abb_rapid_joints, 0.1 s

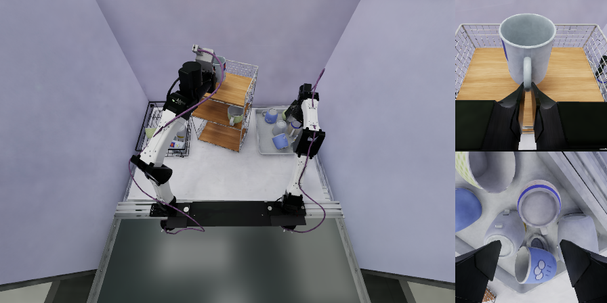R joints -12 137 140 -72 10 31, 500 -422 136, 31 -24 -92, -69 -72 -5, 91. L joints -33 102 130 -33 -11 -2, 443 50 494, 92 -37 -11, -37 -93 -1, 8. Camera -181 -1 956, 50 0 -87, -1 -100 -1
T_ROB_R: MoveAbsJ [-11.6,137.4,139.7,-71.9,10.0,31.2], vmax, fine, tool0;
T_ROB_R: g_MoveTo 90.9;
T_ROB_L: MoveAbsJ [-32.5,102.4,130.3,-33.1,-10.7,-2.1], vmax, fine, tool0;
T_ROB_L: g_MoveTo 8.0;

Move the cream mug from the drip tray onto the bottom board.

T_ROB_R: MoveAbsJ [-11.8,138.9,142.1,-74.0,12.5,31.6], vmax, fine, tool0;
T_ROB_R: g_MoveTo 91.4;
T_ROB_L: g_MoveTo 0.0;
